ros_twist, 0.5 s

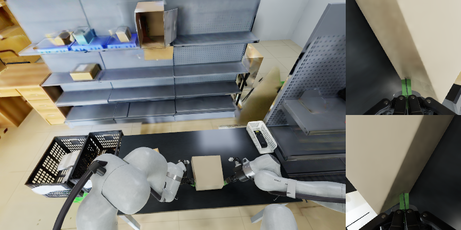R 336 -259 39, -4 65 -76, 34 -71 -62, 0. L 343 -57 33, -2 -67 -74, -35 -69 63, 1. Camera -49 57 1103, 69 0 -72, -4 -100 -4

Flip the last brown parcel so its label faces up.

right_twist: {linear: {x: 0.053, y: 0.000, z: 0.155}, angular: {x: -0.02, y: -0.01, z: -0.01}}
right_gripper: {position: 0.000}
left_twist: {linear: {x: 0.052, y: 0.000, z: 0.154}, angular: {x: 0.00, y: 0.00, z: 0.01}}
left_gripper: {position: 0.000}
